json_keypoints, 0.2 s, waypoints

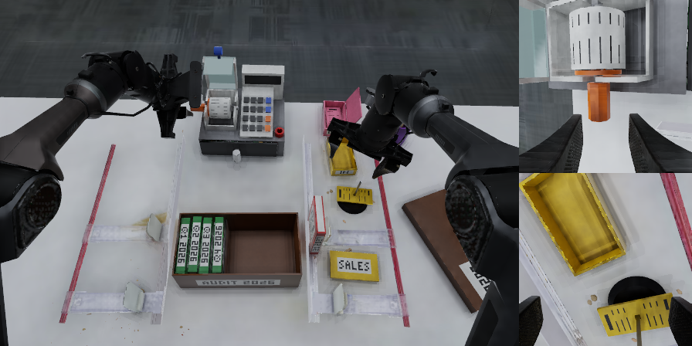R 431 -236 81, 4 14 -99, -43 -89 -14, 88. L 548 112 123, 47 -28 -84, -87 3 -50, 32. Camera 13 -38 692, 54 0 -84, 0 -100 0
{"right": {"points": [425.5, -252.9, 199.9, 454.0, -188.1, 88.9, 407.2, -284.2, 73.4]}, "left": {"points": [491.2, 145.6, 223.3, 525.2, 113.2, 109.9, 570.2, 111.5, 135.7]}}

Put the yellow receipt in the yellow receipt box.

{"right": {"points": [407.0, -247.7, 196.9, 424.3, -187.7, 80.9, 393.6, -291.9, 73.5]}, "left": {"points": [491.1, 145.7, 223.2, 525.2, 113.3, 109.8, 570.3, 111.6, 135.8]}}
